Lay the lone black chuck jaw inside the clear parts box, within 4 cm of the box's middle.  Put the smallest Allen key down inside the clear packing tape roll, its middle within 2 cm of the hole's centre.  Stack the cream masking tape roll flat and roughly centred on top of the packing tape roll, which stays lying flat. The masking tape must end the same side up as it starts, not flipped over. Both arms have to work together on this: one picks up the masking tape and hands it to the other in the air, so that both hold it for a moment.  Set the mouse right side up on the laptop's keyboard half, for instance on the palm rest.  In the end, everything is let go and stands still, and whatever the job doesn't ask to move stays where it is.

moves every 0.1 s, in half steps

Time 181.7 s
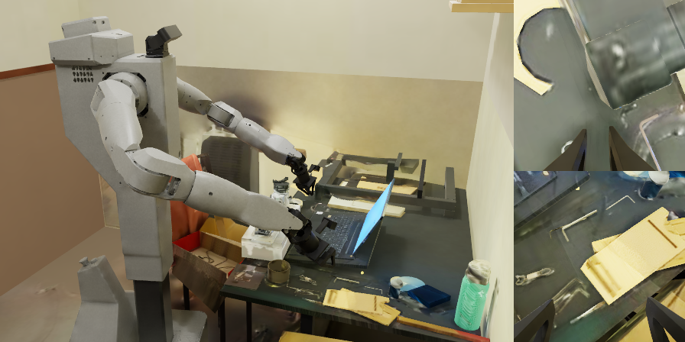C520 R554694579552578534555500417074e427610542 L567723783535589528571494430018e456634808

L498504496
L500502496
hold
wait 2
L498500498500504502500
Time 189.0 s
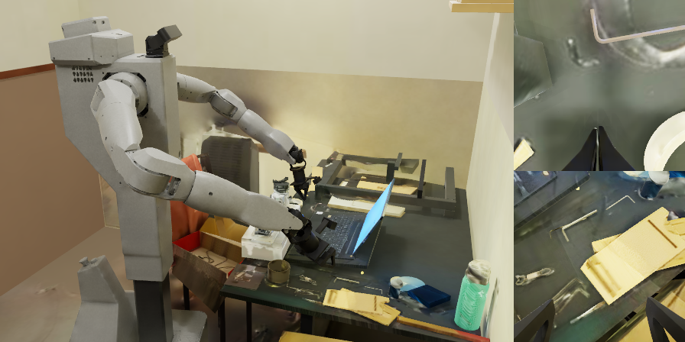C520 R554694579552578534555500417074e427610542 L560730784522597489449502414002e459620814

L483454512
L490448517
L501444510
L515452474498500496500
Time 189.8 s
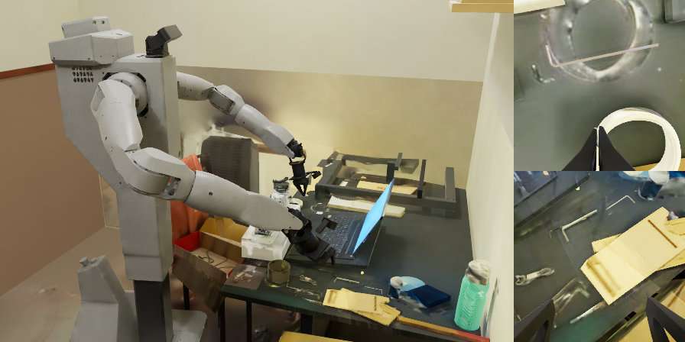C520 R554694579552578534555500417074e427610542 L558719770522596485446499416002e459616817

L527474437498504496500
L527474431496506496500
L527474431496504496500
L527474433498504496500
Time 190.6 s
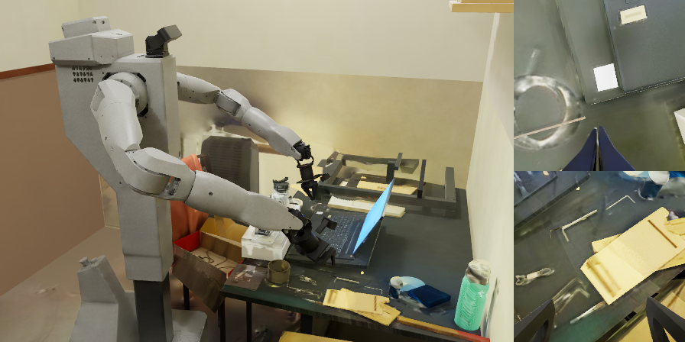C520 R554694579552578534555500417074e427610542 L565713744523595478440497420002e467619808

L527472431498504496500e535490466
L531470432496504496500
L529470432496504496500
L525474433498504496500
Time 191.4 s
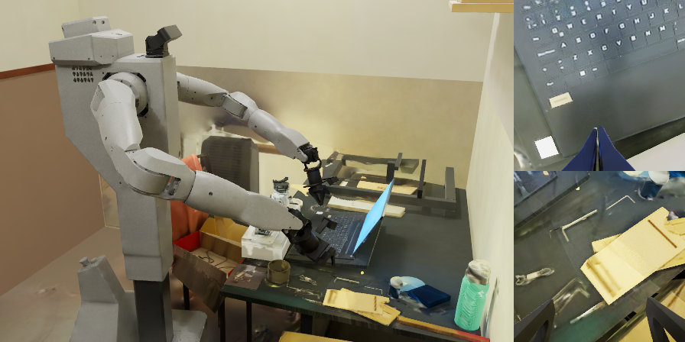C520 R554694579552578534555500417074e427610542 L571707714524593473434495425002e477620793

L499486434500502498500e523494467
L494488430e523492467
L499484434502504498500
L498480428
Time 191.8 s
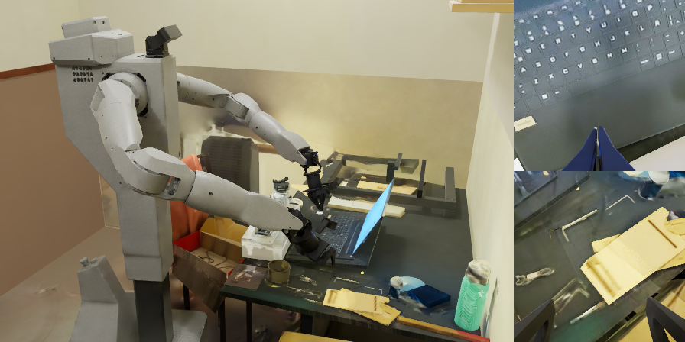C520 R554694579552578534555500417074e427610542 L569707701524593473433496426002e481620787

L492482426
L486488429500502498500
L482496429
L479500432e518498460
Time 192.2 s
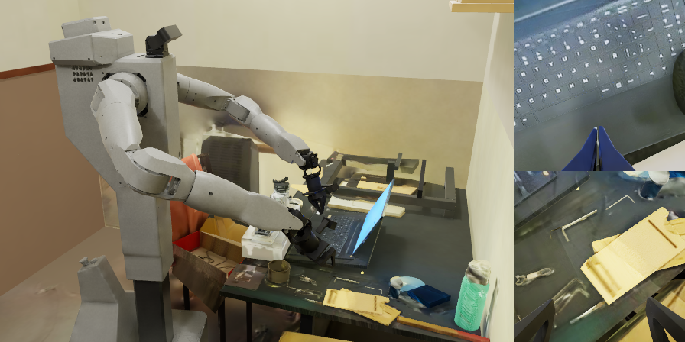C520 R554694579552578534555500417074e427610542 L566705687525593473433497426002e484622779

L479500432502502502500e520492460
L486488431
L496476426
L492482426500502498500
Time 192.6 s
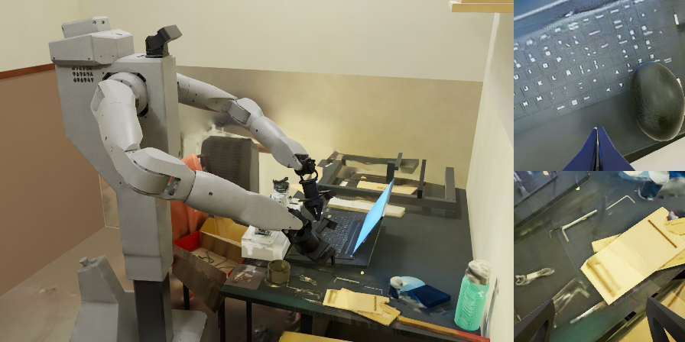C520 R554694579552578534555500417074e427610542 L562704673525593473431498427002e486623771

L486492429
L484494431502502500500e517494450
L483496431e516492448
L488492431502502498500
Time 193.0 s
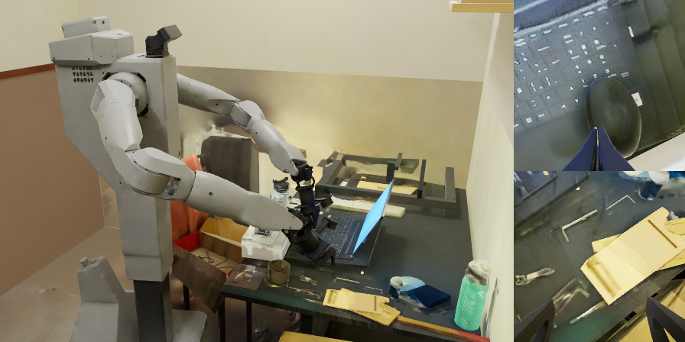C520 R554694579552578534555500417074e427610542 L556706659523594475430498429002e488624761

L496482428
L492484426500502498500
L486490427
L486490429502502500500
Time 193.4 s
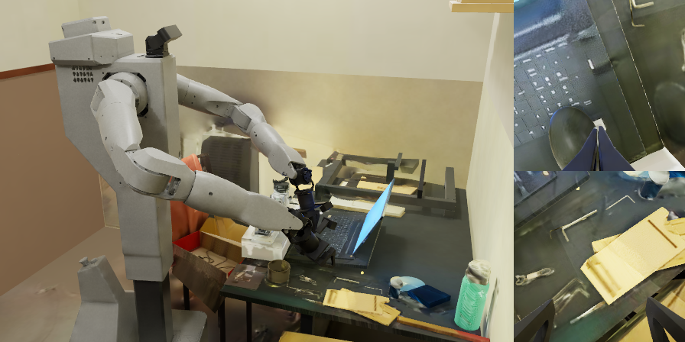C520 R554694579552578534555500417074e427610542 L554704645524594475429499429002e490624750

L484492429e507494439
L481494434e506494443
L481494436502502498500
L482488442
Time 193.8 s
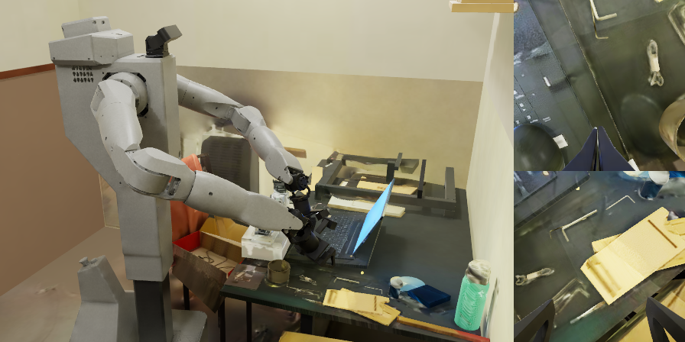C520 R554694579552578534555500417074e427610542 L549704632524594476428500430002e490625739

L474492446502500500500
L465494456
L455500461
L446504470500500504500
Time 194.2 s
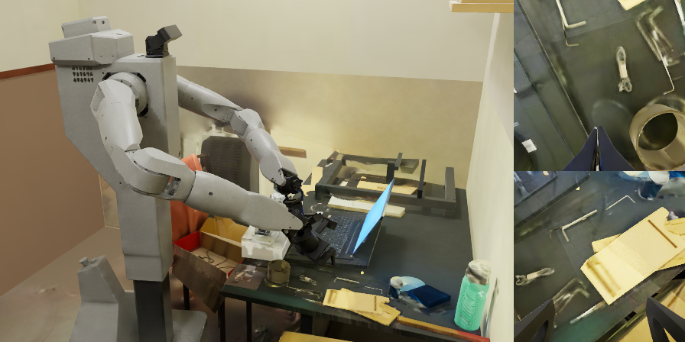C520 R554694579552578534555500417074e427610542 L541704623524594477428501430002e489627733

L443506476502500504500e497504490
L442504480e499502494
L438500483502502502500
L446502484
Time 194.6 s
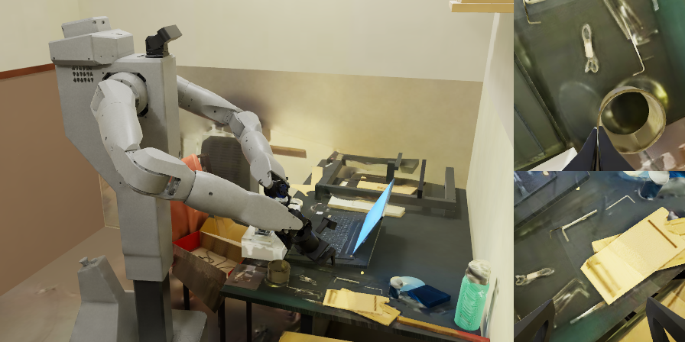C520 R554694579552578534555500417074e427610542 L528705619521595479428501431002e488628732

L457510489502500502500
L473512495
L483514496502498502500e503492490
L492516497502498502500e505490487
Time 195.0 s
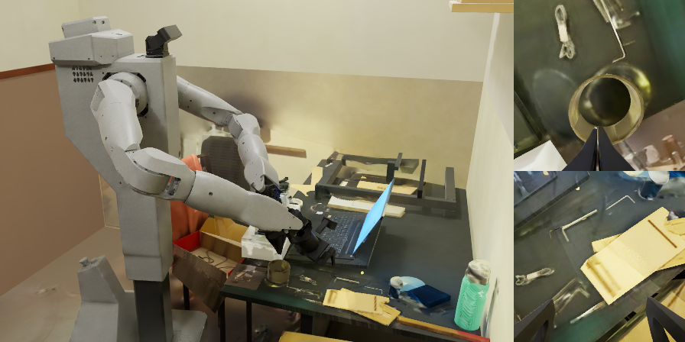C520 R554694579552578534555500417074e427610542 L520710617519596480428500431002e486630731

L500512496
L505506491502498500500
L504510496
L504512496502500502500
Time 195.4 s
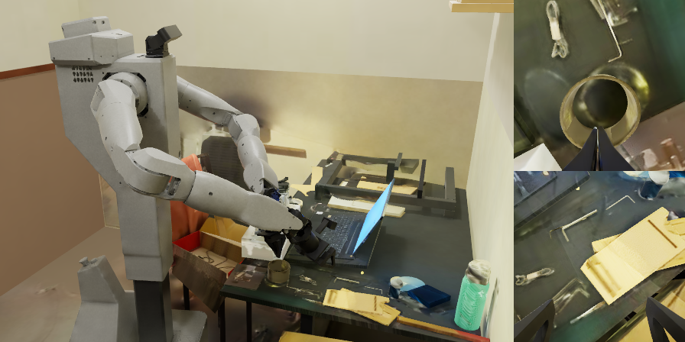C520 R554694579552578534555500417074e427610542 L520711616519596481428500431002e486630728

L502510500
L504510502
L506510501
L508510501502498502500
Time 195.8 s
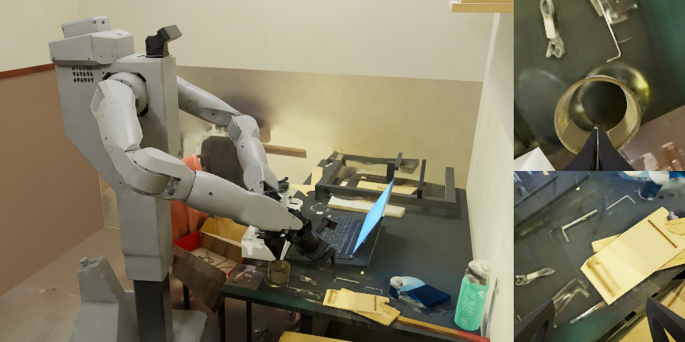C520 R554694579552578534555500417074e427610542 L520714615518597482428500431002e485631727

L506510499
L506510499
L506506499
L506502501
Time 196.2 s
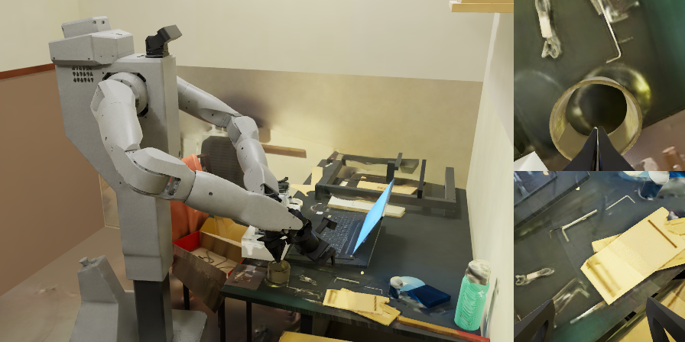C520 R554694579552578534555500417074e427610542 L520716615517597482428500430002e485632725

L506498503
L506498503
L506498503
L506498503
L506498503
L508498503
L506498503
L504500504
L504498502
L502498502
L502498502
L502500502
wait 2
L502498502
L504498502
L502500502
L502510500
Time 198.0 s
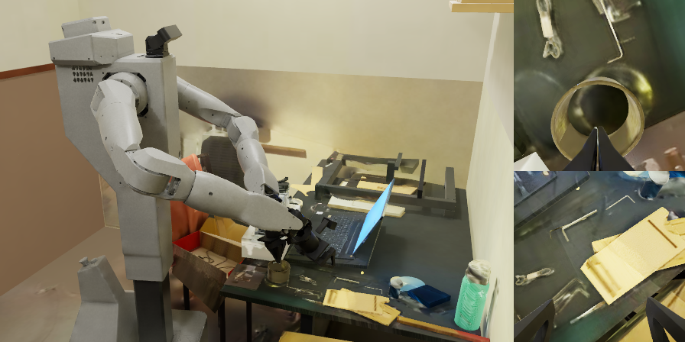C520 R554694579552578534555500417074e427610542 L520716615517597482428500430002e485632725

L504520498
L504526496
L497530494
L497526494e483524488
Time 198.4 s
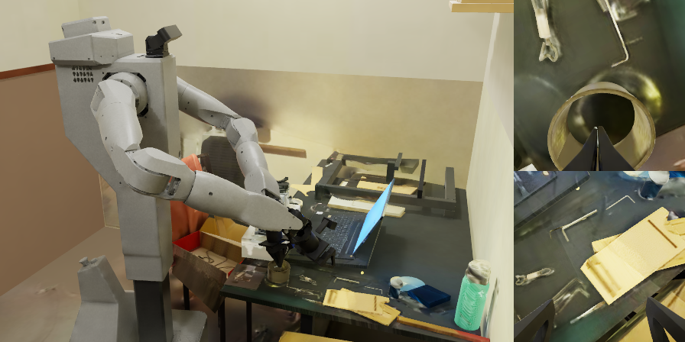C520 R554694579552578534555500417074e427610542 L521721615517597483428500430002e484633723

L499522494e481526490
L496522496
L496522496
L500512496
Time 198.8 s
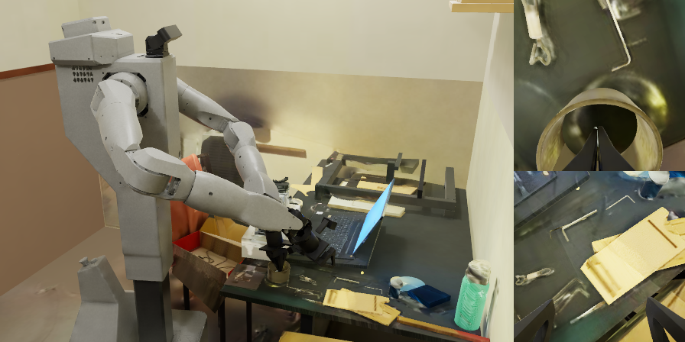C520 R554694579552578534555500417074e427610542 L521725614517597483428500430001e481637721

L502508496
L502512496
L502512496e485518492
L500514496e485520492
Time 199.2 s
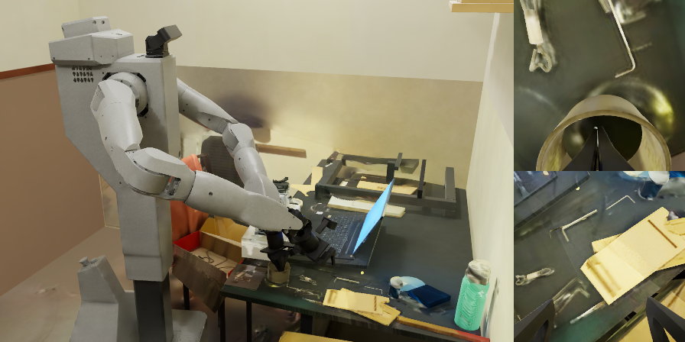C520 R554694579552578534555500417074e427610542 L523727614518597483428501430001e480638720

L494518497
L496512498502502502508
L498502498500500500508
L500498498500500500506
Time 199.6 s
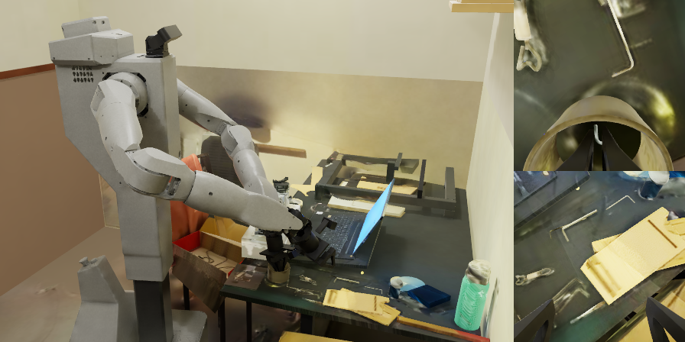C520 R554694578552578534555500417074e427610542 L522729613517597483428500430007e478639719

hold
hold
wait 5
L500492500
L498484502
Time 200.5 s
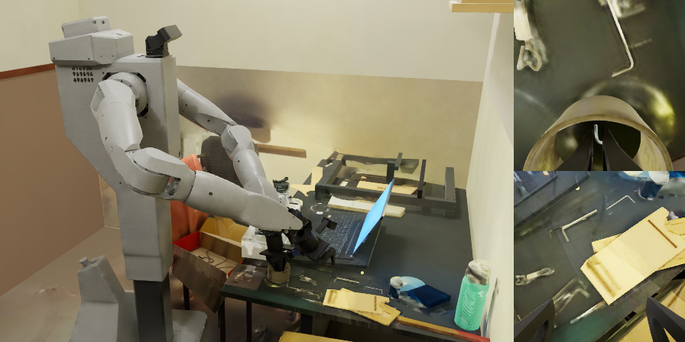C520 R554694578552578534555500417074e427610542 L521728613517597483428501431008e479639720

L493452511
L490422517
L505410524
L519410526498500496500
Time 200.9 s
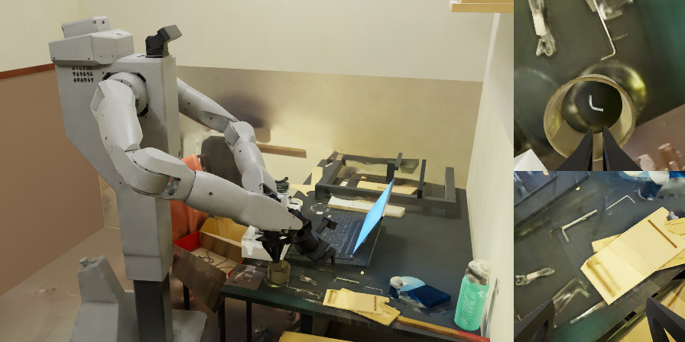C520 R554694578552578534555500417074e427610542 L518716614516597483428500431008e481637725

L543438526498502496500e538446536
L565466527495502494500e537444522
L575476524497500492500
L579476522495498492500
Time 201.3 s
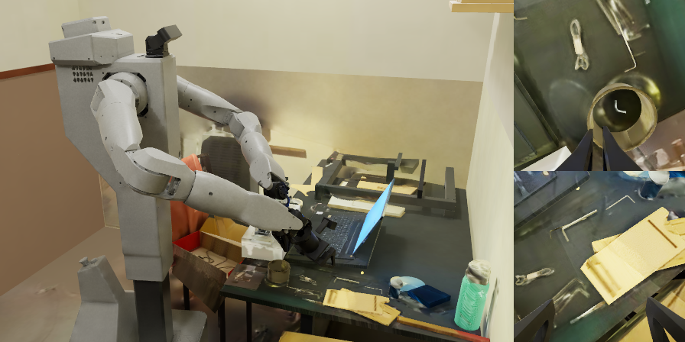C520 R554694578552578534555500417074e427610542 L529706618519596479426499432008e488628730

L573486524497500494500
L569488525497500494500
L566488537498502496500
L567488547498502496500
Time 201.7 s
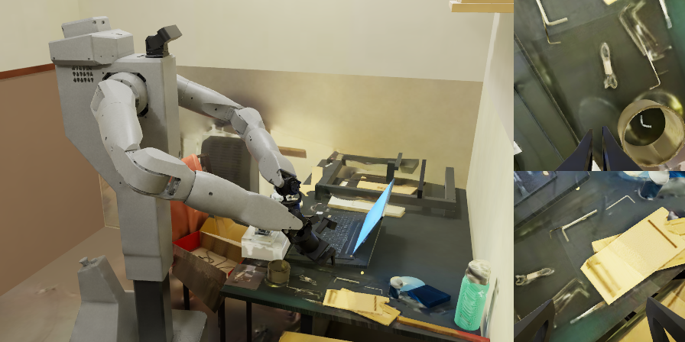C520 R554694578552578534555500417074e427610542 L540704622520595475425498434008e490624733

L558492548499500494500
L550492557499498494500
L543494562498500496500
L537496558
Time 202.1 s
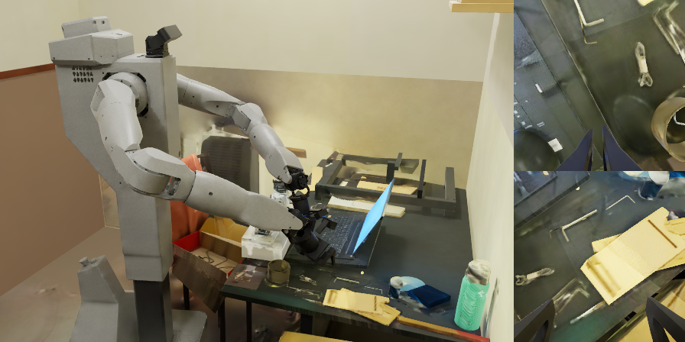C520 R554694578552578534555500417074e427610542 L549703632522594474425500434008e492621740

L535496567498500498500
L530496571
L526498576498500496500e495502565
L529498579e491506567
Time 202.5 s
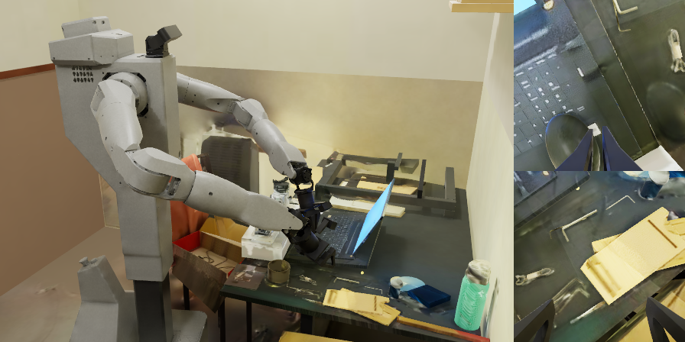C520 R554694578552578534555500417074e427610542 L555702645525593472424501435008e492619751

L523502580
L519508578500500500500
L521504578
L525500578498500498500
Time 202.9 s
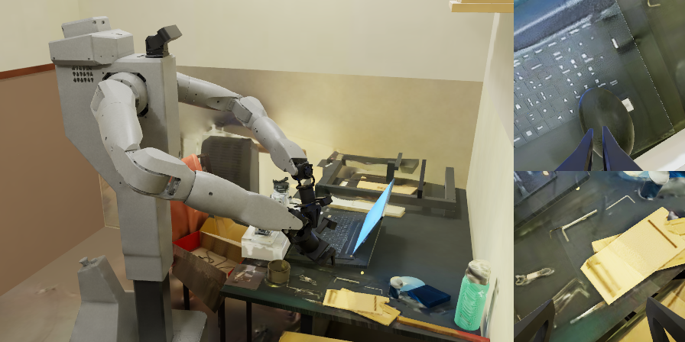C520 R554694578552578534555500417074e427610542 L557704659523593471424499436008e490619762

L528494575e486500558
L531492577498500496500e484502558
L523500580
L515510581500500500500
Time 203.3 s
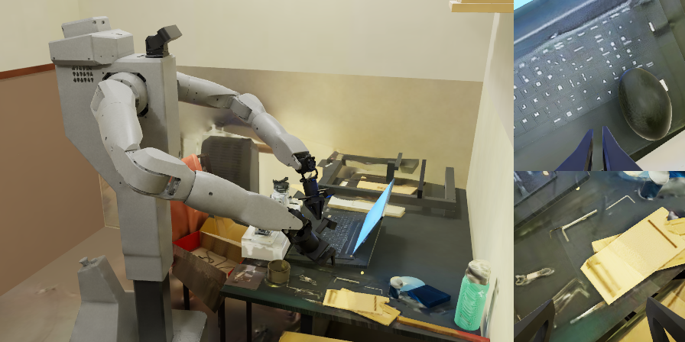C520 R554694578552578534555500417074e427610542 L562702671525592469423499436008e489618772

L521504578
L524496574500500496500e481500548
L528490573498502496500e479502549
L522496576
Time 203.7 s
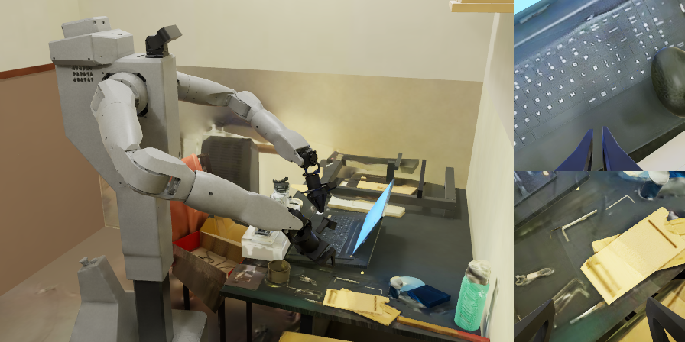C520 R554694578552578534555500417074e427610542 L567701686526591467422500438008e485616781

L515510583500500500500
L519506580
L523498578498500496500e476502543
L524492576e474506543
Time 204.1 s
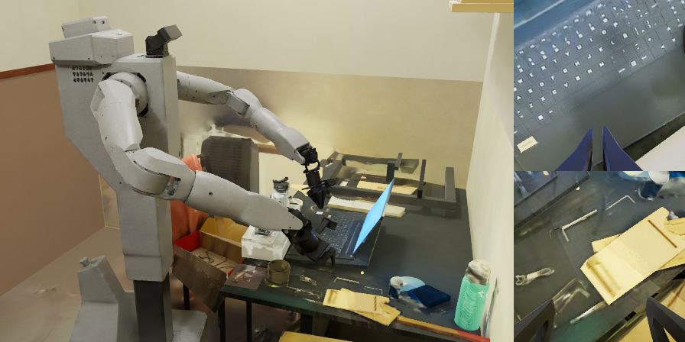C520 R554694578552578534555500417074e427610542 L568703698525591467421500439008e482615788

L514500577498498496524
L499516583500500500524
L493516581500500500513
L496506579e465506546
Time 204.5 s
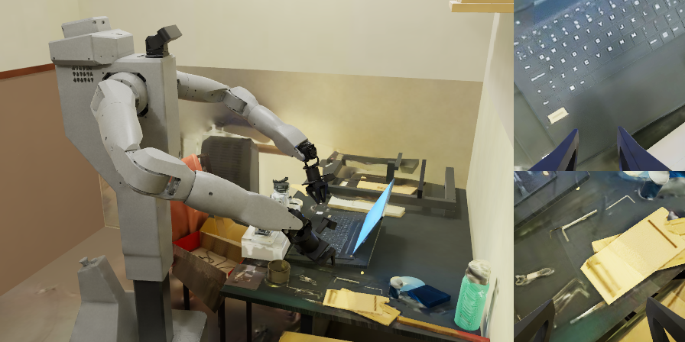C520 R554694578552578534555500417074e427610542 L570703714527590465421501439031e477614798

L492504575498502498500e461510547
L484512576
L473522581
L474516579498500500500
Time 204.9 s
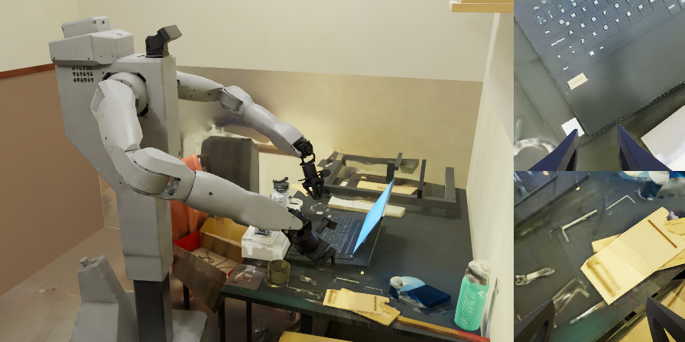C520 R554694578552578534555500417074e427610542 L567704728527589464420500440031e470615806

L478508577
L478508579500502498500e455504545
L476510577500502498500e452508543
L470518576
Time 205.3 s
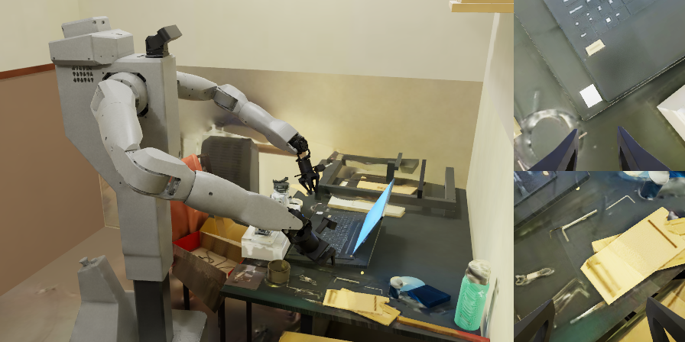C520 R554694578552578534555500417074e427610542 L565703740529588462419502442031e464614813

L466522578498500502500
L472514577498502500500
L478510579
L478508577498500498500
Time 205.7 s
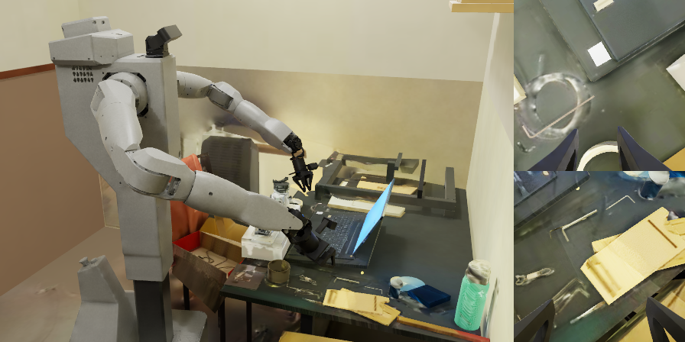C520 R554694578552578534555500417074e427610542 L559706755528587460418500443031e456612821

L476510575e457498531
L472514577500502498500e457500531
L472520571
L475524565
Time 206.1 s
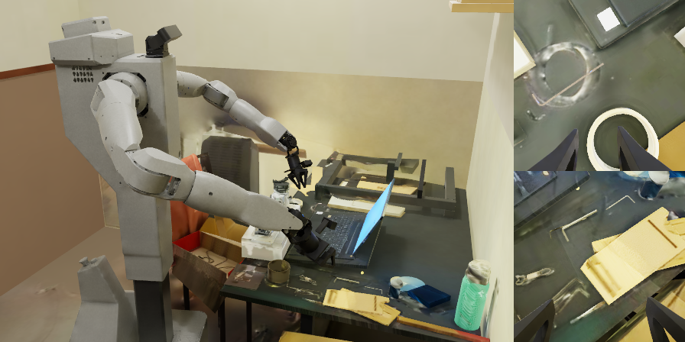C520 R554694578552578534555500417074e427610542 L555708768529586458417501444031e449612826

L486514542
L493514527498500500500
L494518521
L494522515
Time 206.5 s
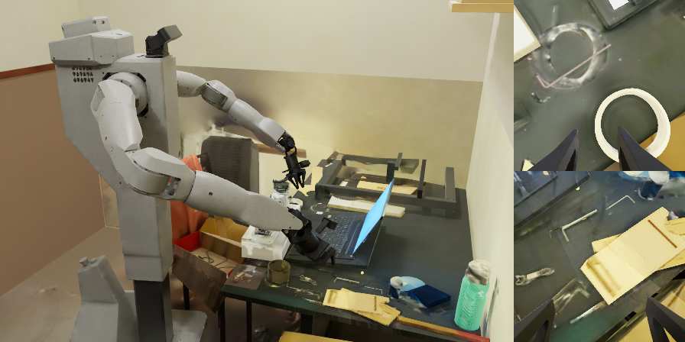C520 R554694578552578534555500417074e427610542 L554711774529586458417500444031e447612827

L493524513
L494524505
L496522502
L496514500
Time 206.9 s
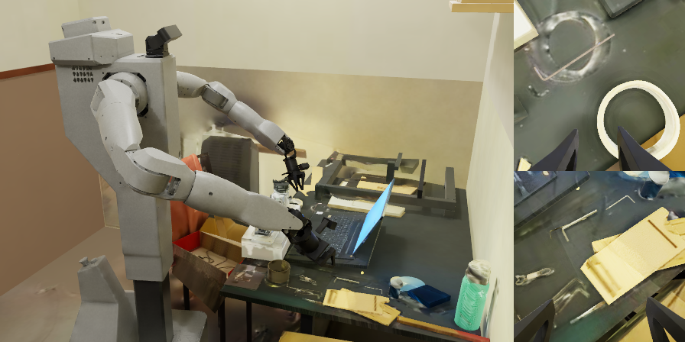C520 R554694578552578534555500417074e427610542 L553715775529586458418500443031e448613826

L498514500
L500514500
L498516498
L498518496
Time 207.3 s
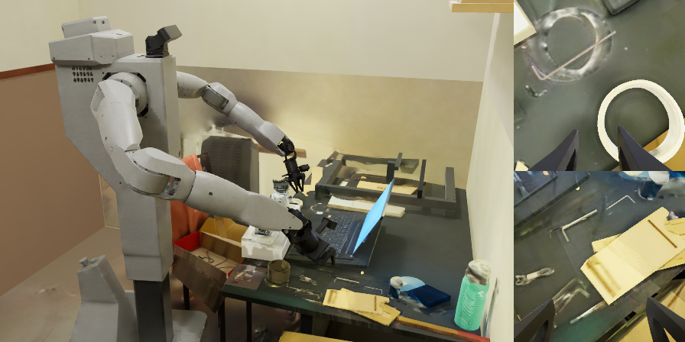C520 R554694578552578534555500417074e427610542 L553717775529586458418500443031e448614826

L498518496
L498512498
L498506498
hold
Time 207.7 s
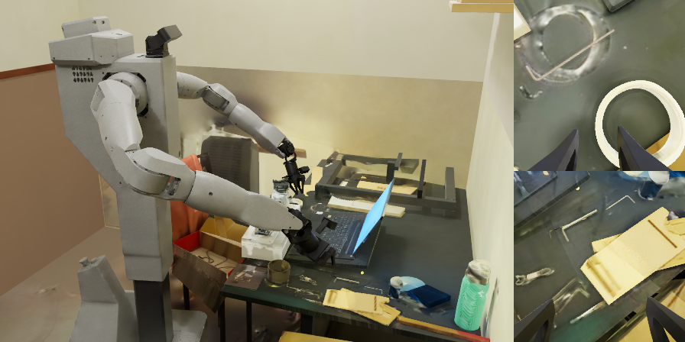C520 R554694578552578534555500417074e427610542 L553718775529586458417500444031e449615825

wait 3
L498508500
L498514498
L497520494
L499522492
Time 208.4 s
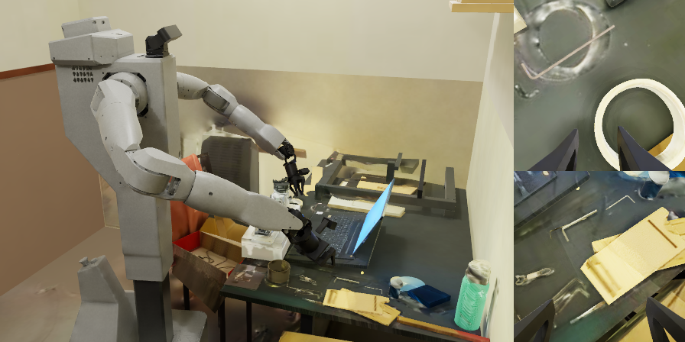C520 R554694578552578534555500417074e427610542 L553721774528586458417500444031e449616824

L499520494
L500520496
L502518496
L502518496
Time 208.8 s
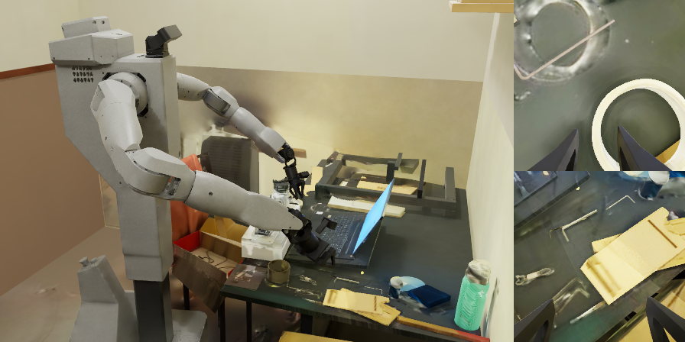C520 R554694578552578534555500417074e427610542 L553725774528586458417500444031e450618822

L502510496
L502510496
L502512498
L502512498
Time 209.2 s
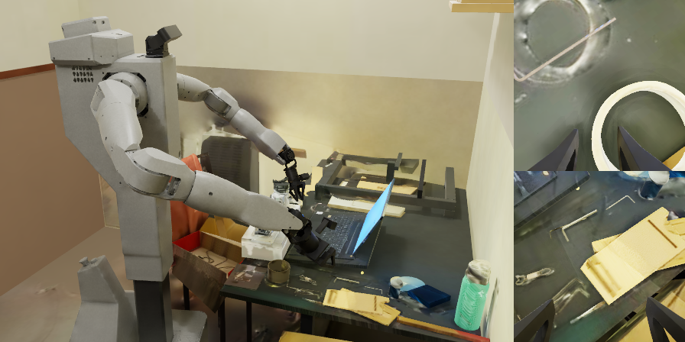C520 R554694578552578534555500417074e427610542 L554727773528586458417500444031e451619821

L500512496
L502512496
L502508498500500498494
L500502498500500498494
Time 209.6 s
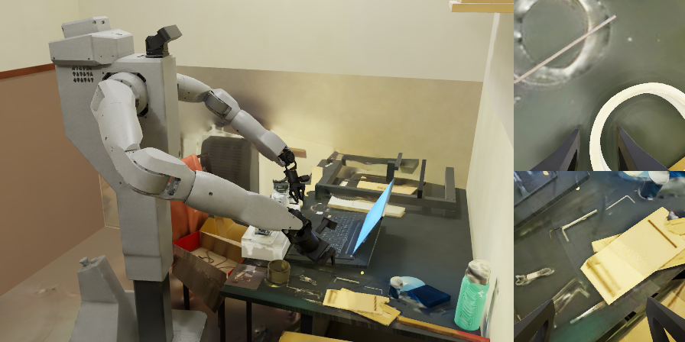C520 R554694578552578534555500417074e427610542 L554728772529586458417500444027e452620820

L498500500500500500488
L500500502500500500488
L500500502500500500488
L500500502500500500491
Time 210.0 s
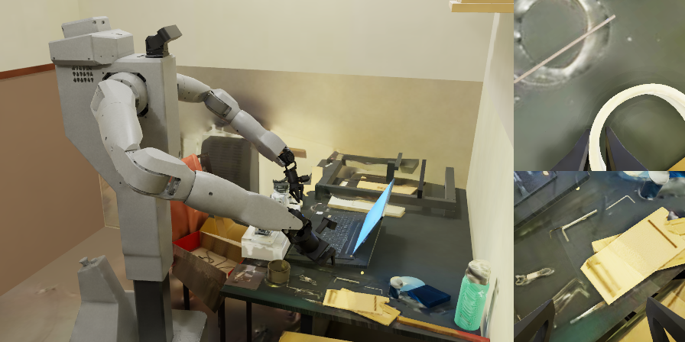C520 R554694578552578534555500417074e427610542 L554729772529586457417500444012e451620820

L500500502500500500493
L500500500500500500493
L500500502500500500495
L500500500500500500495
L500500502500500500504
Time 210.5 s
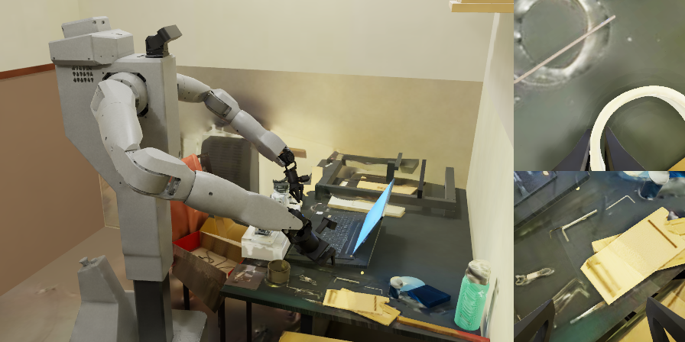C520 R554694578552578534555500417074e427610542 L554729772529586457417500444011e451620820

hold
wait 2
L502492500
L502482500
L508462499
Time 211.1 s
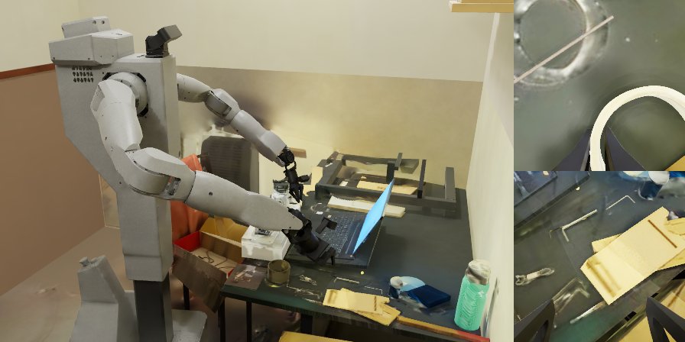C520 R554694578552578534555500417074e427610542 L553728772528586457417500444011e451620821

L514442498
R501498508498498500495 L524430497
R500496514498496500495 L527424493500502498500
R498488534500490502492 L526434481
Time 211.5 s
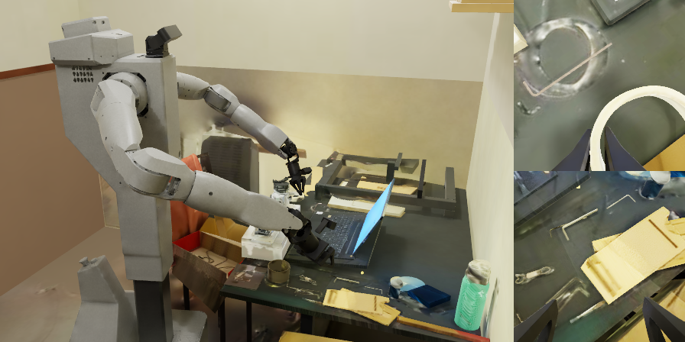C520 R553694579551579534556499417068e427610542 L556717770528586457416499445011e452616823

R495484551500486502492 L527442471500504498500
R495480565500482500492 L530450459500508498500
R498472573500482500492 L531456450500510498500e522506482
R498470577500480500492 L533460436500512498500e527512473
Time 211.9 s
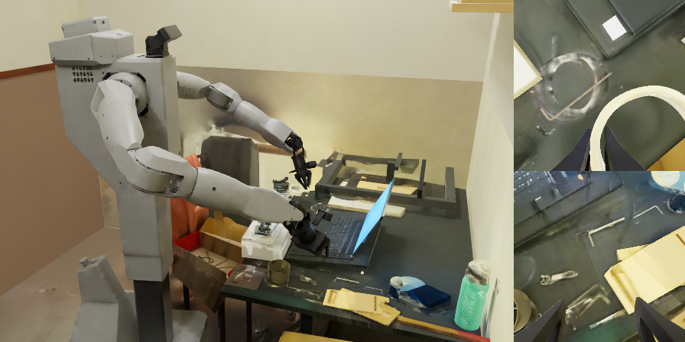C520 R551691591546579540565500424055e429609543 L562707763527586456413501450011e455614821

R498472575500480500492 L531468432498512500500
R498474573500482500492e515508510 L523480433500512502500
R498474573498482500492e517510512 L532472438500510500500
R498474575500480500492 L535462436498510498500
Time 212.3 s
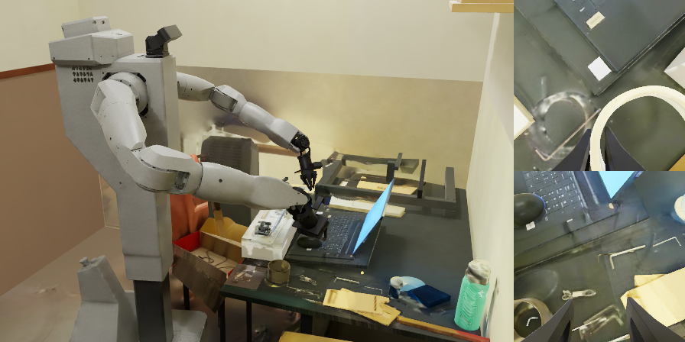C520 R552684604541579545575499434041e432609545 L566704751521586454409500458011e461616815

R488484576500480502494 L539458437500510498500
R492480573498482502500 L533464436500510500500
R494476573498480502500 L531468432500510498500
R500470574500480500500 L523472431500510498500
